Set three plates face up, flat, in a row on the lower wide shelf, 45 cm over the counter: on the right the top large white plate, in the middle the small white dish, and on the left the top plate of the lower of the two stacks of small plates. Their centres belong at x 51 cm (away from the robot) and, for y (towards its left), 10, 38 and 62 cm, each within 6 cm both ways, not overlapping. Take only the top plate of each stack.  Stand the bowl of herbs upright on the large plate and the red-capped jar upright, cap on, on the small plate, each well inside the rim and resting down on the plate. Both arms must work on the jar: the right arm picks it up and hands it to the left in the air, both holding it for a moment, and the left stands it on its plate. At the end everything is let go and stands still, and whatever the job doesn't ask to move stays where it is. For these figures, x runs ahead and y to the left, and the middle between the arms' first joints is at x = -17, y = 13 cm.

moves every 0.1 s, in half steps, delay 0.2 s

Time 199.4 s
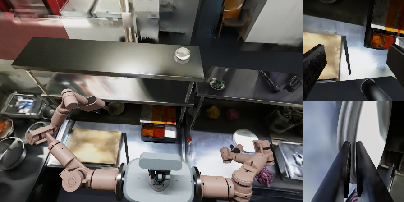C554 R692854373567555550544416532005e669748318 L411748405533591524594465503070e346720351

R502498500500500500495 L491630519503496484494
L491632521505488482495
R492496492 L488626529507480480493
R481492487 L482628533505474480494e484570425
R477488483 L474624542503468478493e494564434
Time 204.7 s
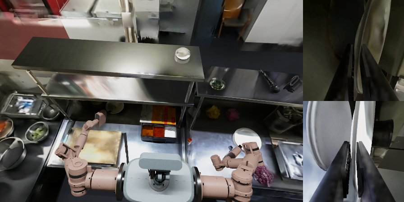C554 R688839370578525558520403515006e661759319 L393842460540548578522412543006e361776330

L502496502
L500496502
L500496502
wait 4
R490498501500492500494 L502492492
R480496501498486502494 L501486484500504500495
R462494500496472504494 L504476468498510500495
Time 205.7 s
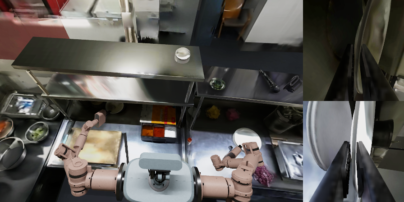C554 R688839370577525558520403515006e662759319 L393841460540548579521412543006e360776329

R448490501494462504494 L505466456498512500495
R434488500490452505494 L505456442500516502495
R422484501490444507494 L506448430498520500495
R416480499492442504494 L503440422496520498495
R414476497492442502494 L503436422498520500495
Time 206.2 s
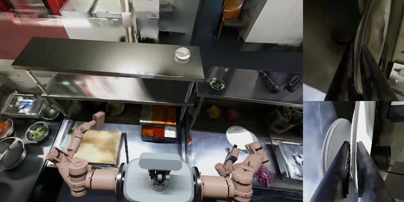C554 R674837371553532579518405526006e667752317 L396832449548548573525412541006e350772321

R405474494494440502494 L505436422498520500495
R399468492498440500494 L505434422498520500495
R391464488500440500494 L506432424498518500495
R387462487502440500494 L506430426498518502495
R387460485504442500494e494464532 L506430430498518502495
